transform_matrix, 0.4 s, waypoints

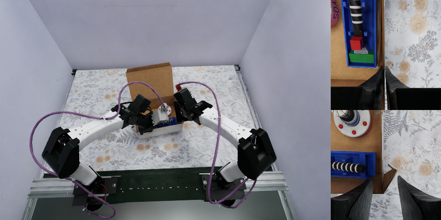R 306 -124 118, 58 12 -81, 19 -98 -1, 37. L 244 37 95, 12 -54 -83, -98 -19 -2, 3. Camera -144 -28 913, 53 -1 -85, -3 -100 -1
right matrix: 0.795 0.189 0.576 0.306 0.146 -0.982 0.120 -0.124 0.589 -0.011 -0.808 0.118; gripper: 0.037
left matrix: 0.146 -0.982 0.118 0.244 -0.817 -0.187 -0.545 0.037 0.557 -0.017 -0.830 0.095; gripper: 0.003

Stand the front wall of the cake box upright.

right matrix: 0.811 0.185 0.555 0.302 0.154 -0.983 0.103 -0.121 0.565 0.002 -0.825 0.101
left matrix: 0.146 -0.983 0.113 0.244 -0.812 -0.184 -0.553 0.037 0.565 -0.011 -0.825 0.092; gripper: 0.000
